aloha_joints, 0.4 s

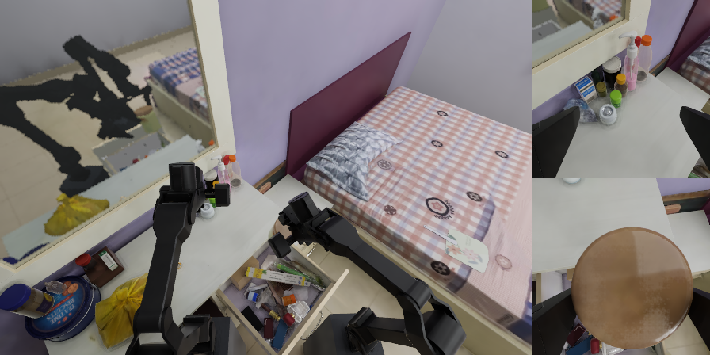R joints 36 75 62 -43 -1 0, 272 -29 176, 44 35 -83, 59 -80 -2, 80. L joints 0 71 75 -44 -1 0, 358 233 289, 77 1 -64, 2 -100 0, 86. Camera -97 46 885, 64 -1 -77, -2 -100 0
[-0.001, 1.235, 1.310, -0.764, -0.014, -0.005, 1.00, 0.622, 1.302, 1.084, -0.750, -0.022, 0.001, 0.92]

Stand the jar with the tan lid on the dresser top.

[-0.001, 1.235, 1.310, -0.764, -0.014, -0.005, 1.00, 0.620, 1.346, 1.133, -0.768, -0.020, -0.001, 0.80]
